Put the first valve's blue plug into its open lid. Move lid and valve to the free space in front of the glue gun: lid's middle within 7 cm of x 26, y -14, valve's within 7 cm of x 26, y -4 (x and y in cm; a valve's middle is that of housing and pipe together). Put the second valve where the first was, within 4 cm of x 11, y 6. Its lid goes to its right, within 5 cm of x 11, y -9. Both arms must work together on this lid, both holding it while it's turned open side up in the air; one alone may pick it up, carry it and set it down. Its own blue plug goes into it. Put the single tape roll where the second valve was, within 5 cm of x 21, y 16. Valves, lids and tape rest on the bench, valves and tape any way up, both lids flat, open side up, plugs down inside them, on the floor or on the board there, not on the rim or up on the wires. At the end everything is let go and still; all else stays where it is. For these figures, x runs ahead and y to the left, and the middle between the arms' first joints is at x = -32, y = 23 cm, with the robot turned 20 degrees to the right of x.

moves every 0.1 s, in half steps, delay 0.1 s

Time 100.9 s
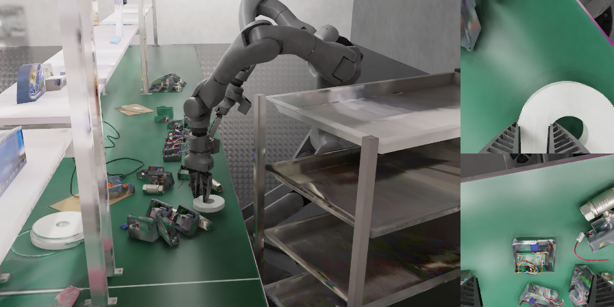C520 R475663733458591502495500400119e521541804 L471694654500600500583500445029e519543626

L475502516
L477502515
L477504515
L486504509
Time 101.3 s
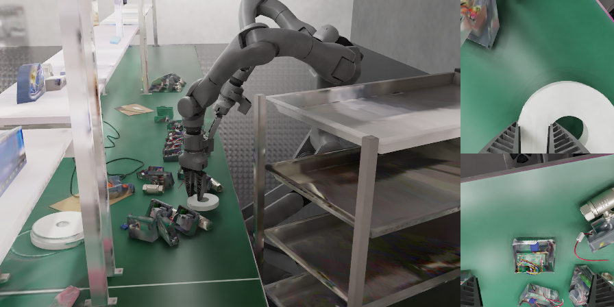C520 R475663733458591502495500400119e521541804 L465694657500600500583500445029e517546629

L484502510
L478500513
L475502516
L475504516
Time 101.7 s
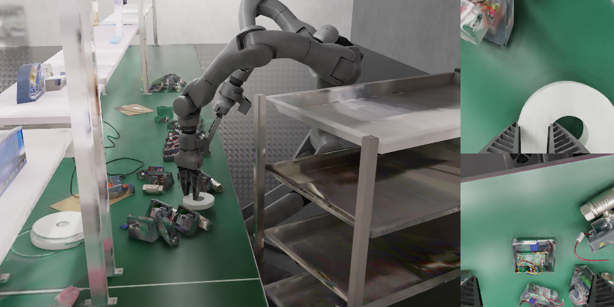C520 R475663733458591502495500400119e521541804 L461694659500600500583500445029e516548632

L475504516
L477504515
L477502515
L486502511
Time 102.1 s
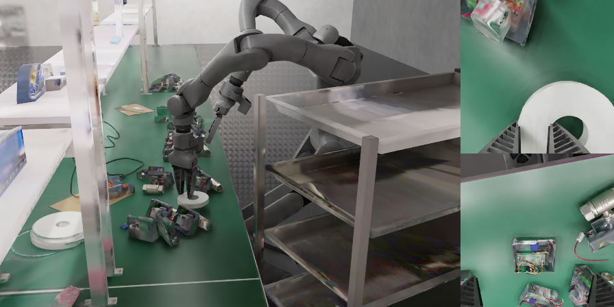C520 R475663733458591502495500400119e521541804 L456694662500600500583500445029e514551635

L486510511
L482516512
L480518513
L480520513
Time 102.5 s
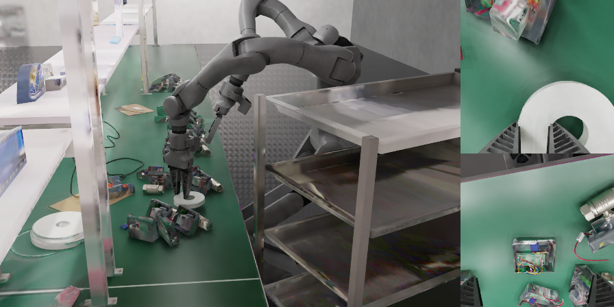C520 R475663733458591502495500400119e521541804 L453696664500600500583500445029e512555638

L486516511
L495520505
L498526502
L498522500
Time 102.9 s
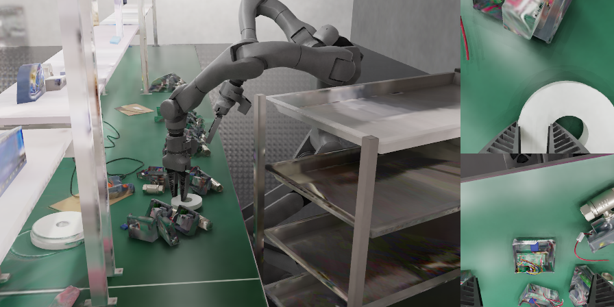C520 R475663733458591502495500400119e521541804 L451700666501600500584500445029e511559640

L498516498
L497510497500500500524
L497504497498500500524
L497502497498500500515
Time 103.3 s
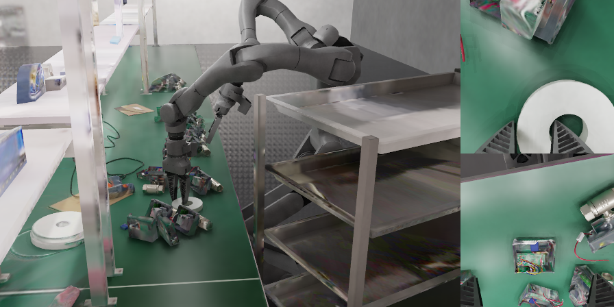C520 R475663733458591502495500400119e521541804 L451702666501600501584500445050e510561640

L497502497
L497502497
hold
L497500497
L498472498
L500442498
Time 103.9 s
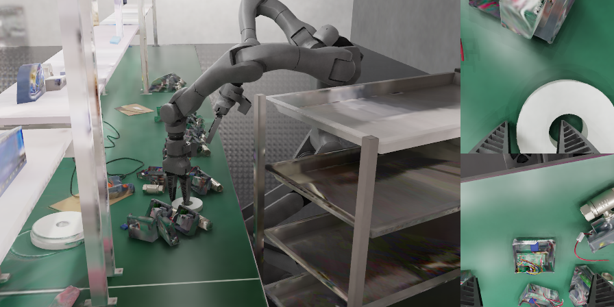C520 R475663733458591502495500400119e521541804 L452701666501600500583499445052e511558640

L511422493500500502518
L524416488502498502518
L535412482502498502534
L543410480500498500527
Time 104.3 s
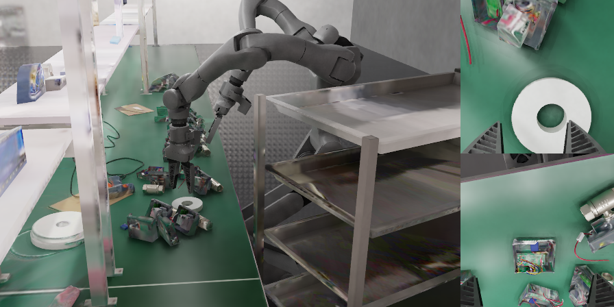C520 R475663733458591502495500400119e521541804 L456686664501600500583500444081e516546635

L547410479500498500538
L547410479500498502527
L528444488500498502514
L508476498
